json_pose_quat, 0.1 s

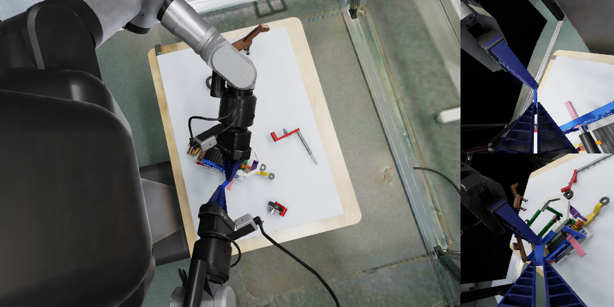R 198 -11 215, 36 79 -50, 30 -61 -74, 12. L 222 14 213, -35 -79 -50, -42 61 -67, 6. Camera 211 -50 995, 4 16 -99, 97 -24 0
{"right": {"position": [0.198, -0.011, 0.215], "rotation": [0.440, -0.865, -0.056, -0.235], "gripper": 0.012}, "left": {"position": [0.222, 0.014, 0.213], "rotation": [0.263, 0.115, -0.859, 0.424], "gripper": 0.006}}

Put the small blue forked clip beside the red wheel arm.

{"right": {"position": [0.199, -0.012, 0.215], "gripper": 0.000}, "left": {"position": [0.226, 0.022, 0.219], "gripper": 0.019}}
